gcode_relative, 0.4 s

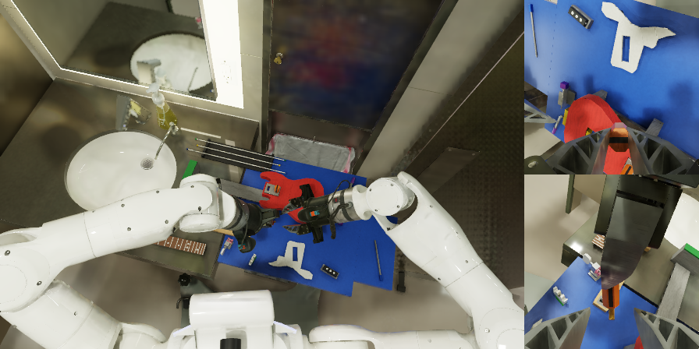R 321 -117 247, 6 73 -68, 93 22 31, 28. L 321 -69 220, 13 -47 -87, -3 88 -48, 15. Camera 40 -39 1083, 44 -2 -90, -2 -100 1

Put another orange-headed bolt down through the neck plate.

T1 G91 G1 X-16.4 Y-39.2 Z-12.7 A-7.7 B-1.0 C-1.4 S29.0
T2 G91 G1 X15.9 Y-1.4 Z-0.2 A0.7 B4.3 C5.9 S0.0
